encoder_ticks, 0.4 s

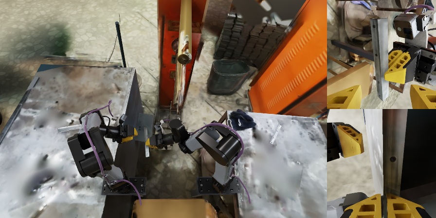R joints 42 108 32 51 -53 73, 190 118 78, -13 96 -26, -3 -26 -96, 1. L joints 25 95 54 -77 51 31, 219 191 117, 6 -83 -56, 10 -55 83, 46. Camera -81 46 921, 49 -1 -87, 0 -100 1
2524,3279,2408,2631,1449,2880,1,2332,3124,2661,1171,2627,2399,46

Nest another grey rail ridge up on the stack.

2526,3296,2407,2697,1424,2884,0,2332,3124,2660,1172,2628,2395,46
